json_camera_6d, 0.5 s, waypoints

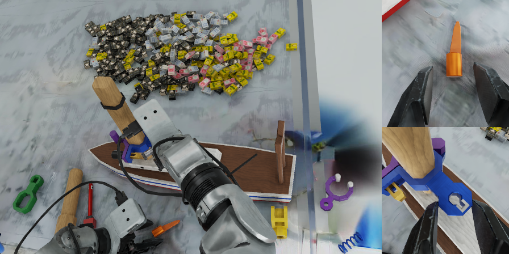R -52 34 752, -22 -6 97, 83 -54 16, 30. L -74 208 765, 75 4 66, 47 67 -57, 37. Camera 717, -21 -55 -81
{"right": {"position": [-0.052, 0.034, 0.752], "rotation": [-0.515, -0.840, -0.170, 0.828, -0.539, 0.156], "gripper": 0.030}, "left": {"position": [-0.074, 0.208, 0.765], "rotation": [0.468, -0.742, -0.480, 0.473, 0.669, -0.573], "gripper": 0.037}}

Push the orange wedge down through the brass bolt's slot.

{"right": {"position": [-0.052, 0.034, 0.752], "rotation": [-0.514, -0.842, -0.163, 0.831, -0.536, 0.151], "gripper": 0.000}, "left": {"position": [-0.071, 0.208, 0.766], "rotation": [0.461, -0.745, -0.482, 0.471, 0.666, -0.578], "gripper": 0.038}}
